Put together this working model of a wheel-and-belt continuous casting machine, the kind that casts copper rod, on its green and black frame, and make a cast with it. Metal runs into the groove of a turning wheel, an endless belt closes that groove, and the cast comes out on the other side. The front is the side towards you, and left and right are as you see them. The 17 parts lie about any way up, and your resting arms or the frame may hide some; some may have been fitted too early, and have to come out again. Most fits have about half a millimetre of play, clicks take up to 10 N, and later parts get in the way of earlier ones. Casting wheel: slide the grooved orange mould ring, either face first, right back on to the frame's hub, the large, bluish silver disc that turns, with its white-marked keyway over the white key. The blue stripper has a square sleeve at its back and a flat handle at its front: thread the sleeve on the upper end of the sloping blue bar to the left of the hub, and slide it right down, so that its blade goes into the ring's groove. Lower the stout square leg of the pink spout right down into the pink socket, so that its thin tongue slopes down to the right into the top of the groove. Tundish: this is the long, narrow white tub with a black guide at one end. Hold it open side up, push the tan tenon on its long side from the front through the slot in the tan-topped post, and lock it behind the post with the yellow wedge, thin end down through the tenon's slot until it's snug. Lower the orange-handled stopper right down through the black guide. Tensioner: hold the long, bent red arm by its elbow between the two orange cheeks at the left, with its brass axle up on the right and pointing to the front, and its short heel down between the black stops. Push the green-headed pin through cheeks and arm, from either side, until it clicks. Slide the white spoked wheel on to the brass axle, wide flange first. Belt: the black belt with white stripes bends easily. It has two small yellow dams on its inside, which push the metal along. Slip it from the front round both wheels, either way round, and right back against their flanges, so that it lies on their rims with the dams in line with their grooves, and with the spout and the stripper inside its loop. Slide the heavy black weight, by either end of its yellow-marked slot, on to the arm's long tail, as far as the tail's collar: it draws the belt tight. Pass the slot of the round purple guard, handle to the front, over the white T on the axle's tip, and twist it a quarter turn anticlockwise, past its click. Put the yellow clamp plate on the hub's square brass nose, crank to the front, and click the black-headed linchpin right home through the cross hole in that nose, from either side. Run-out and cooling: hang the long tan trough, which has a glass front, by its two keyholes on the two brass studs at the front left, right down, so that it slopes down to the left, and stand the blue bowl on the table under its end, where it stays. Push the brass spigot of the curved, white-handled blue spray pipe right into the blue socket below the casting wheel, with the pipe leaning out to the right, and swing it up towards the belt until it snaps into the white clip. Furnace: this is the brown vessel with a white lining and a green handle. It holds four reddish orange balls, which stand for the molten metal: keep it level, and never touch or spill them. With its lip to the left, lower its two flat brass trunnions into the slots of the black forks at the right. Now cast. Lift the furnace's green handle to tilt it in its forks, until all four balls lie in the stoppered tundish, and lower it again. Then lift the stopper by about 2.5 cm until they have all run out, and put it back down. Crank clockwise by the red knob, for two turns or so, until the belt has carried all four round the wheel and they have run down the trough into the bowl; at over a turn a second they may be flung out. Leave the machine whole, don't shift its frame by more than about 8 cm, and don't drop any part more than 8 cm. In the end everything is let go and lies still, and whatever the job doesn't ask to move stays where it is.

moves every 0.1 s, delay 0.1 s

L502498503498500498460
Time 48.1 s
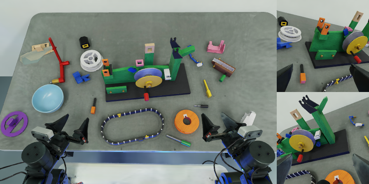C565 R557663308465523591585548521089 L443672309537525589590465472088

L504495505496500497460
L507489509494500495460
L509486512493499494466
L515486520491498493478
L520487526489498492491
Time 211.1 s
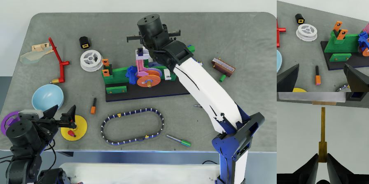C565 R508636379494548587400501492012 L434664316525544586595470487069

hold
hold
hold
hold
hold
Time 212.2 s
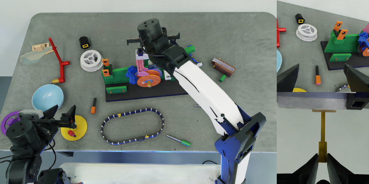C565 R508639379494548588400501493012 L434664316525544586595470487069

R500506501
R500506500
R500506500
R500507500
R501506501
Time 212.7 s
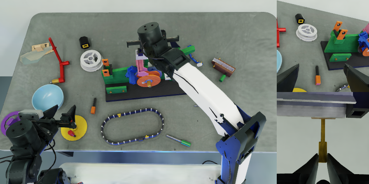C565 R508642379494547588400501493012 L434664316525544586595470487069

R500507500
R500507500
R501507500
R501508500
R500509500
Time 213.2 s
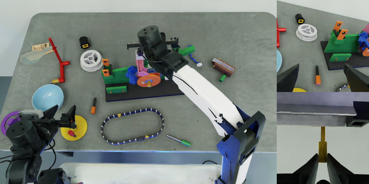C565 R508644379494547588400501493012 L434664316525544586595470487069

R500509500
R501509500
R501510500
R501511500
R500513500
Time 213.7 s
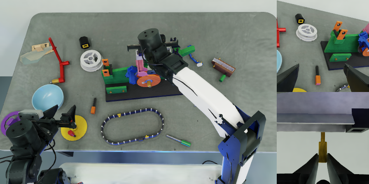C565 R508646379494545589400500493012 L434664316525544586595470487069

R501516500
R501517500497500499490
R501516500497500498490
R500516500496500498490
R500516500496500498490
